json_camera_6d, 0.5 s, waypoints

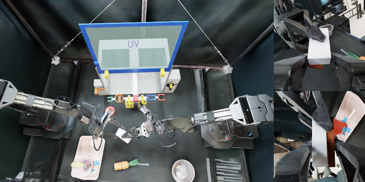R -55 208 765, -94 26 21, 26 18 95, 31. L -75 195 777, 86 49 15, -50 87 1, 34. Camera 1000, 1 -39 -92
{"right": {"position": [-0.055, 0.208, 0.765], "rotation": [-0.206, -0.950, 0.236, 0.261, 0.179, 0.948], "gripper": 0.031}, "left": {"position": [-0.075, 0.195, 0.777], "rotation": [0.127, 0.084, -0.988, -0.501, 0.866, 0.009], "gripper": 0.034}}

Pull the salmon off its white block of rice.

{"right": {"position": [-0.055, 0.207, 0.766], "rotation": [-0.199, -0.951, 0.235, 0.262, 0.179, 0.948], "gripper": 0.047}, "left": {"position": [-0.075, 0.195, 0.773], "rotation": [0.115, 0.077, -0.990, -0.499, 0.867, 0.009], "gripper": 0.001}}
